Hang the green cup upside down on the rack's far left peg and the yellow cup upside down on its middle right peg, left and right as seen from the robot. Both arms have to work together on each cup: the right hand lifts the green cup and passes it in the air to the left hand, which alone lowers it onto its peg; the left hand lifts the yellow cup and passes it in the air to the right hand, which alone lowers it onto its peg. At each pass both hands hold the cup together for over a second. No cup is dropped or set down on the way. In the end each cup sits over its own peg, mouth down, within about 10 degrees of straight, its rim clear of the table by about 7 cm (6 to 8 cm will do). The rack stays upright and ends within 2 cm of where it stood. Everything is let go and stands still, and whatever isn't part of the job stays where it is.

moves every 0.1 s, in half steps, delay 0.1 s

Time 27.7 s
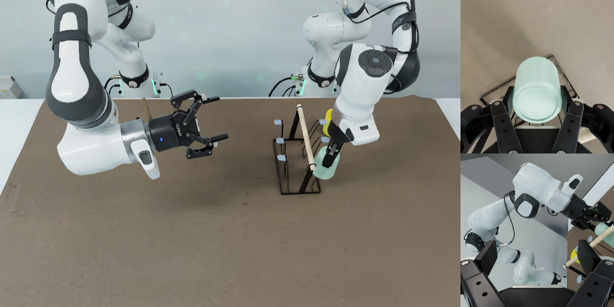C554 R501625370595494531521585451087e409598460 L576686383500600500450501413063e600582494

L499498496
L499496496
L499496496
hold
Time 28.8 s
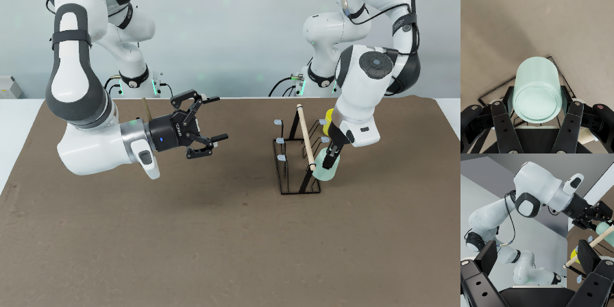C554 R501625370595494531521585451087e409598460 L576686381500600500450500413063e600582493

L500498502500500500508
L500498502500500500508
hold
hold
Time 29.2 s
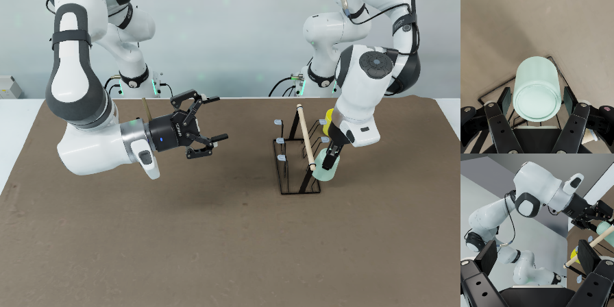C554 R501625370595494531521585451087e409598460 L576686381500600500450500413071e600582493

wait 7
L500492502
L500484502
L500470502
L500460502
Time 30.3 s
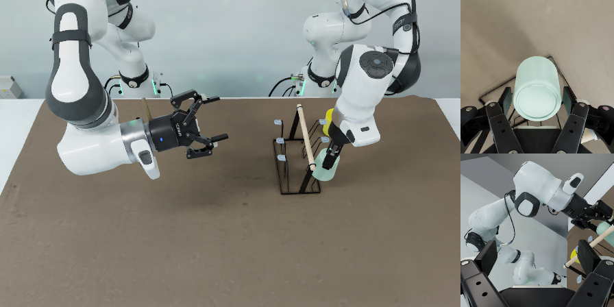C554 R501625370595494531521585451087e409598460 L576685381500600500450501413070e600582493

L501452504
L499448504
L500412510500502502479
L501378514500502502479
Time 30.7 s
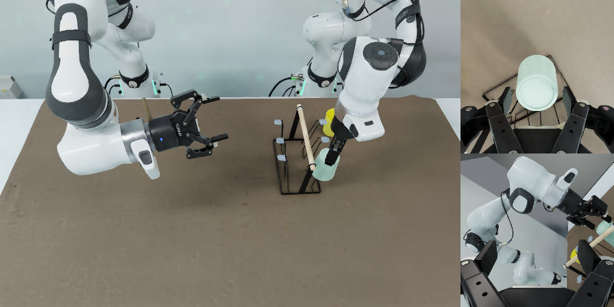C554 R501625370595494531521585451087e409598460 L577679381501600501451501413070e600582495

L513372552500504502480
L522380591502508502500
L531416632503512503500
L538448655503514503500
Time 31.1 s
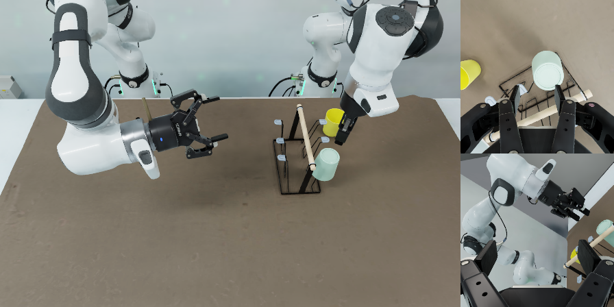C554 R501625370595494531521585451087e409598460 L580661387503600502450504413050e599580504

L543480671503516503500
L545500679502516502500
L539536672502516502500
L535564660502516502500
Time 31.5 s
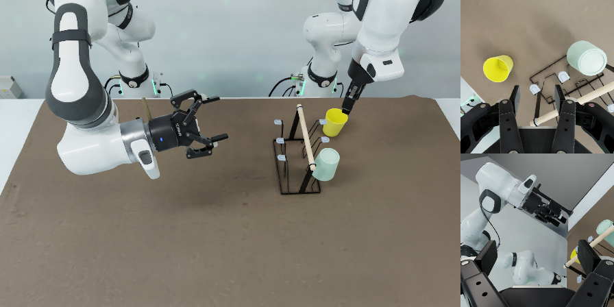C554 R501625370595494531521585451087e409598460 L588655409506600506445508417050e598579524

L520604620503514503500
L510632582501514504500
L500640545499512504500
L496638528499512504500
